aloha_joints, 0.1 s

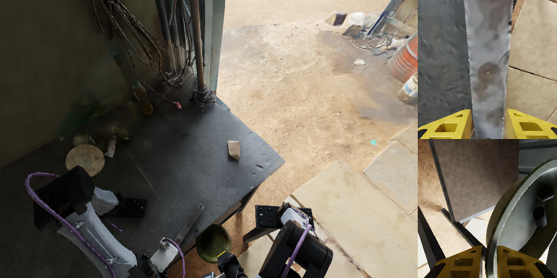R joints 145 119 50 -34 36 24, -145 -88 -54, 48 38 -79, 65 45 61, 7. L joints -138 97 55 -50 0 -107, -200 132 29, 2 2 -100, -52 -86 -3, 24. Camera -154 -41 835, 50 3 -87, 6 -100 0
[-2.407, 1.687, 0.965, -0.876, 0.006, -1.866, 0.26, 2.529, 2.071, 0.878, -0.595, 0.627, 0.413, 0.08]

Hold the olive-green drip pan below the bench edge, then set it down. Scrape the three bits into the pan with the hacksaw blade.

[-2.421, 1.680, 0.916, -0.808, 0.003, -1.888, 0.00, 2.512, 2.105, 0.930, -0.646, 0.637, 0.385, 0.00]
